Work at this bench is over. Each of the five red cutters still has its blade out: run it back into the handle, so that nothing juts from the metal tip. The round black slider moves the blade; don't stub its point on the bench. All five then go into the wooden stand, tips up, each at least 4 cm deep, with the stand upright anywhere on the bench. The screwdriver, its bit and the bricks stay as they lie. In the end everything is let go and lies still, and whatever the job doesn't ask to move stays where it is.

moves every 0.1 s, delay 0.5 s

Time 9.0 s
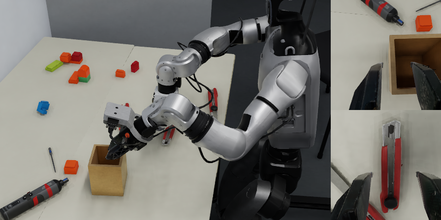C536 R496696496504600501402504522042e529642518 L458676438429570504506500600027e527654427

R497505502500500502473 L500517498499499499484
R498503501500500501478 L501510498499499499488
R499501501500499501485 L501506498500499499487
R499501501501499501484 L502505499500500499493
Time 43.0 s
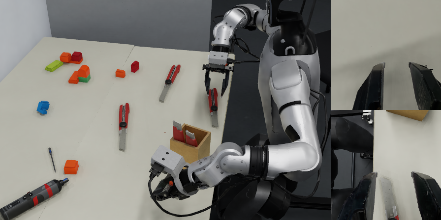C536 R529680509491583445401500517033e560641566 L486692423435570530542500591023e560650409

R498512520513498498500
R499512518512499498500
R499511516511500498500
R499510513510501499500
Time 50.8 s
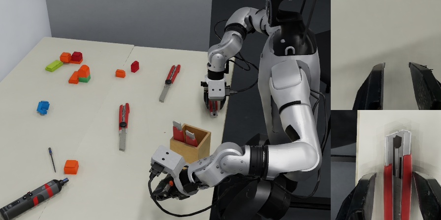C536 R532706530503600493400504506026e554644563 L486692423435570530542500591023e560650409

R500494500
R500487500
R498480498493502502490
R496476495485504503490
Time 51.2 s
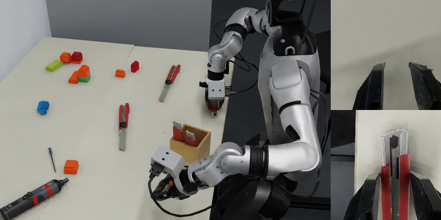C536 R532706530503600493400503506026e554644563 L486692423435570530542500591023e560650409

R491473489480505504490
R485470481478504506490
R479468478478505507490
R476467478478506506490
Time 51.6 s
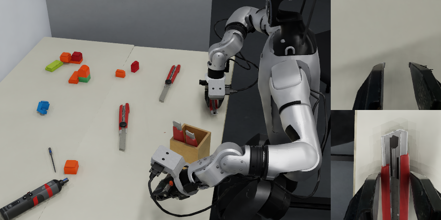C536 R531702531500599490400501508026e557642565 L486692423435570530542500591023e560650409

R472465476478507506490
R471464475478507506490
R469463472478507506490
R467463472478507506490
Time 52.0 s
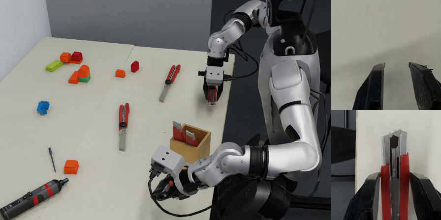C536 R528694526495595469401499513026e562640567 L486692423435570530542500591023e560650409

R466463472479507506490
R466463473479508506490
R467463473479508506490
R467464474479508506490
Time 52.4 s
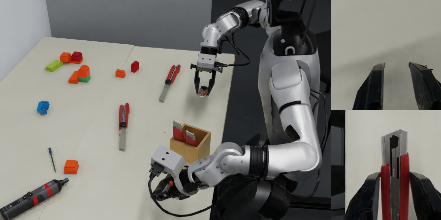C536 R518684517486584447402497521026e561641566 L486692423435570530542500591023e560650409

R468466475479507506490
R470466476479507507490
R473468478478507507490
R476469479478507507490e490520483
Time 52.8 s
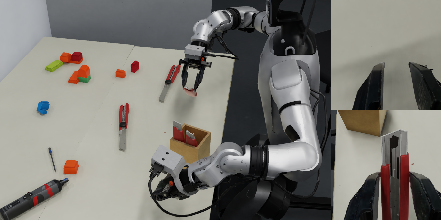C536 R507673506476567430405497530026e555645563 L486692423435570530542500591023e560650409

R480473483478508506490
R483474486479508507490
R488481494487506506490
R494486498493502505490
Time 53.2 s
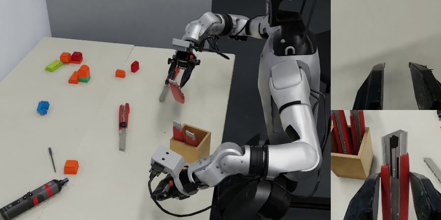C536 R497664497466546418407499538026e550651558 L486692423435570530542500591023e560650409

R497491501498501503490
R498493501
R499494500
R499494500
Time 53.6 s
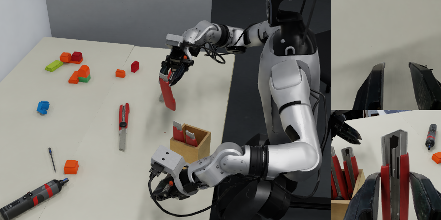C536 R492658490458525413411505545026e548657553 L486692423435570530542500591023e560650409

R500495500
R500496499
R500497499
hold
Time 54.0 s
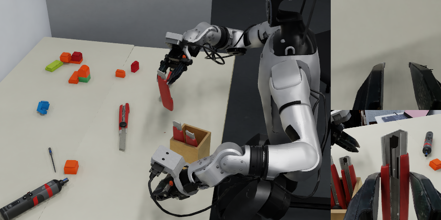C536 R491657490457523413411504545026e548658553 L486692423435570530542500591023e560650409

hold
hold
R510495490498500501490
R520490480496500501490
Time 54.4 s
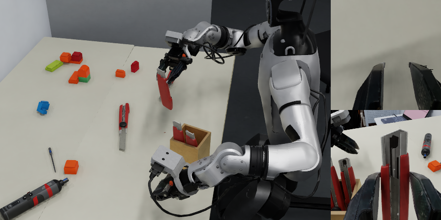C536 R491656490456522413411504546026e548658553 L486692423435570530542500591023e560650409

R528489474496500501490
R530489472496500500490
R530490472496500500490
R529491473496500499490
R523495470497500499490
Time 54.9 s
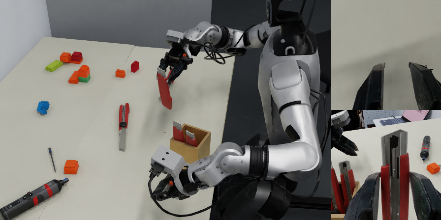C536 R493654487455520413411502546026e548659552 L486692423435570530542500591023e560650409

R518499465498500499490
R509507464
R502513467
R496524482503501498490
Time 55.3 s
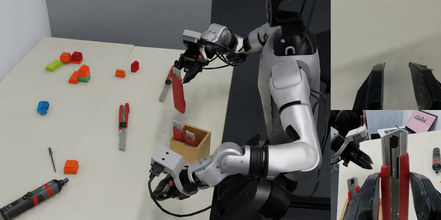C536 R503648477454513412412502547026e547662547 L486692423435570530542500591023e560650409

R495531494503501498490
R496536502503500498490
R496535503502500498490
R497534503501499498490
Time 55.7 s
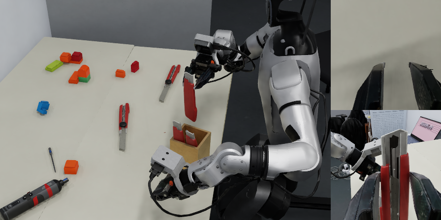C536 R507647465455510411411504546026e545665540 L486692423435570530542500591023e560650409

R497534503
R499523501
R500521500500500499490
R501522499
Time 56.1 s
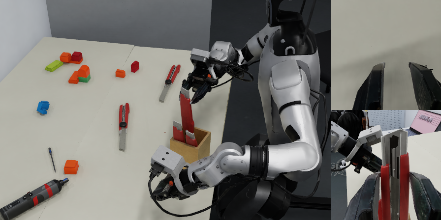C536 R505658465453514413412505548026e547668539 L486692423435570530542500591023e560650409

R500524500499500499490
R501517499
R501514498
R502514497
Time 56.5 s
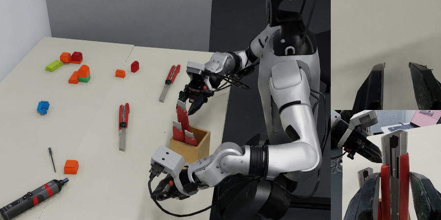C536 R503667466454513412412506547026e552671541 L486692423435570530542500591023e560650409

R501514497
R502514497
R502513497
R502514497
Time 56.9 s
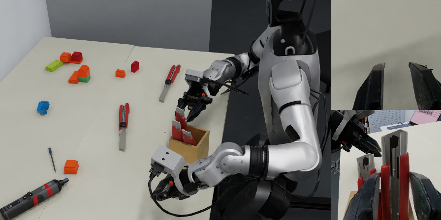C536 R503671466454512412412507547026e554672541 L486692423435570530542500591023e560650409

R502513497500500498490
R503510497
R503507498
R504505498
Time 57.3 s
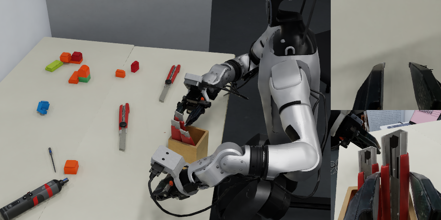C536 R502674466454512412412506547026e555673540 L486692423435570530542500591023e560650409

R504505497
R504505497
R504505498
R504504498
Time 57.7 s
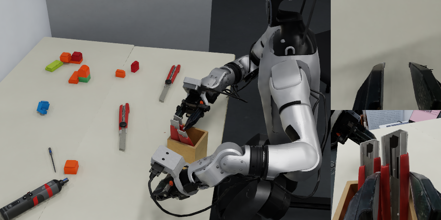C536 R502676466453512413413507548026e555673539 L486692423435570530542500591023e560650409

R503502498
R502501498
R502500498
R502500499
hold
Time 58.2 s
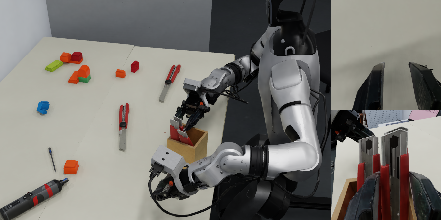C536 R502677466452513413413508549026e556673539 L486692423435570530542500591023e560650409

hold
hold
hold
hold
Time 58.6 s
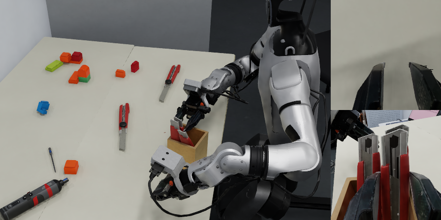C536 R502678466453513413413508548026e556673539 L486692423435570530542500591023e560650409

hold
R500499500500499500514
R500499500500499500512
R499500500500500500508
R498500501
R500491506
R503482511
R510478521
R515480528
